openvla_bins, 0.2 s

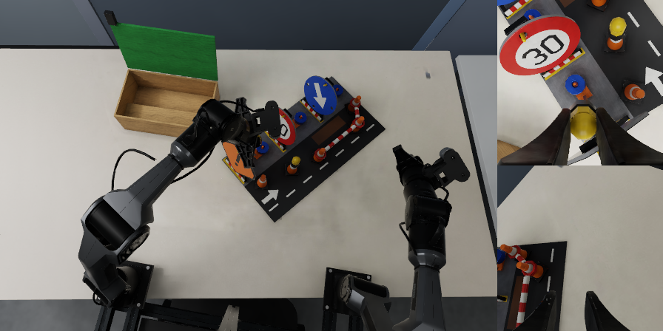R 399 -7 811, 27 -44 85, 60 77 21, 21. L 18 -68 825, 36 10 93, 12 98 -15, 20. Camera 970, 1 -30 -95

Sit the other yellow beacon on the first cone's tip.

128 128 128 128 128 128 52 135 142 134 125 129 146 0
